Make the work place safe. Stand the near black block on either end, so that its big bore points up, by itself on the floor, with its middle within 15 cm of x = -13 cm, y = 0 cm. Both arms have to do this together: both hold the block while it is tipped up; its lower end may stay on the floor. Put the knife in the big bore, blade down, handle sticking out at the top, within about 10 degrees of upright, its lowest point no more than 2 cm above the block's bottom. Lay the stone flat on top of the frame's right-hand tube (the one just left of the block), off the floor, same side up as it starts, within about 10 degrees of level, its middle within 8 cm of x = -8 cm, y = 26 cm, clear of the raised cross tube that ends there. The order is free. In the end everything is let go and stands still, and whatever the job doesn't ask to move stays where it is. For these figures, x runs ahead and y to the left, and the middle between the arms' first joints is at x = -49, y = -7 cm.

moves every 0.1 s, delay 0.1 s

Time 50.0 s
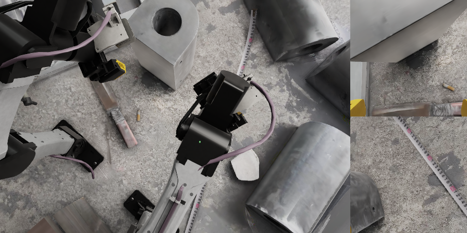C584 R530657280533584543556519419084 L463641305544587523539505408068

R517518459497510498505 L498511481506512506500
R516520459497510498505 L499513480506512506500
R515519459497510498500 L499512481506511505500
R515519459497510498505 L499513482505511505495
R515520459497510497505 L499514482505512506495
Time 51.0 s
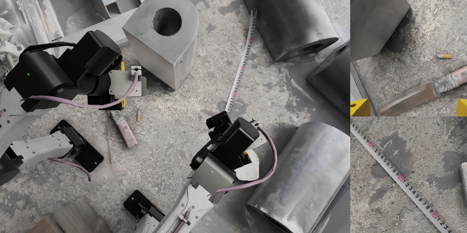C584 R540681256538587531544512411093 L464657288530594514497516401063

R513523457496511497500 L500517484504512505500
R512522458495511497500 L500517485504511505500
R512523459495511497500 L499518484504512506500
R512524457495511497500 L499519483504512506500
R511521458495510497500 L499517485504511505500
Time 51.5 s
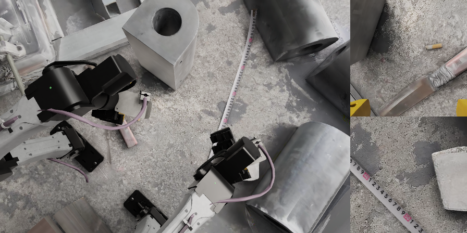C584 R543691246541588526538509408093 L465666281523597512478517404063

R509520460495510497500 L499520484504512505500
R509519462495510497500 L500524482504514506500
R506515466495509497500 L499528478504517508500
R505510470496509497500 L499530478505518509500
R504502477497507497500 L499531479505518509500
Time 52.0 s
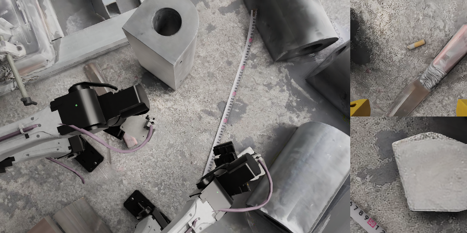C584 R546701237543588520533506406093 L465677272514599510453515413063

R504498480497507497500 L499531480505517509500
R503496483497507497500 L499532480504517509500
R503497484498507497500 L500533480504517509500
R503497484498507497500 L499523487503511506500
R503497484498507498500 L499519489503509506500
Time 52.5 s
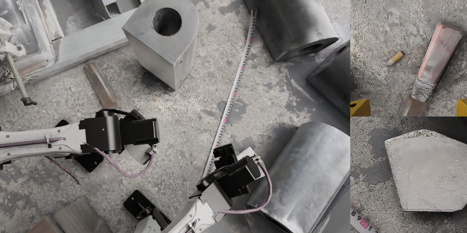C584 R546702235543588520533505406093 L465691262502599512427510432063

R503496484498507498500 L499517490503509505500
R503496484498508498500 L499519489502509505500
R503496484498507498500 L499515493502506504500
R503496484498507498500 L499512494502505503500
R503496484498507498500 L500511495502504502500
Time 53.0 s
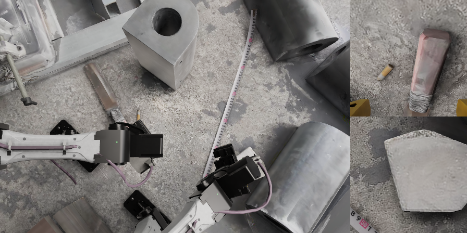C584 R546702235543588520534505406093 L465697258497599515419506442063

R502496485498508498500 L499510495501503502500
R502496485498508498500 L499509496501503502500
R502497487498507498500 L499509496
R501499487498506499500 L499509495501503501500
R501499488498506499500 L499509495501503501500
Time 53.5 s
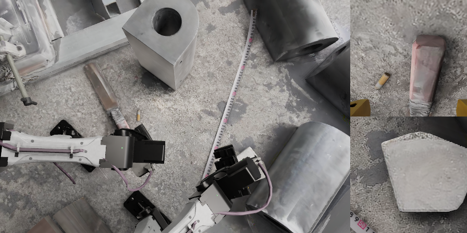C584 R546701234544588519533504406093 L464700255495599516415504448062

R501499488498506499500 L499507497
R501499488498506499500 L500504499
R501499488498506499500 L500502500
R501499488498506499500 L500502500
R501499490499505499500 L500502500
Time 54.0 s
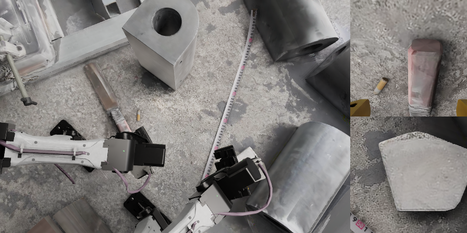C584 R547701233545588518531503405093 L464701255494598516413503450062

R500500493499504499500 L500502500
R500501496 L501502500
R500501498 L500502500
hold
hold
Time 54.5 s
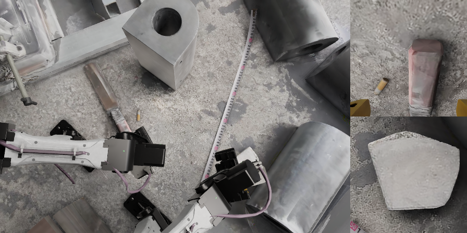C584 R547701231546587515528502404093 L464702255494598516413503450062

hold
hold
hold
hold
hold
hold
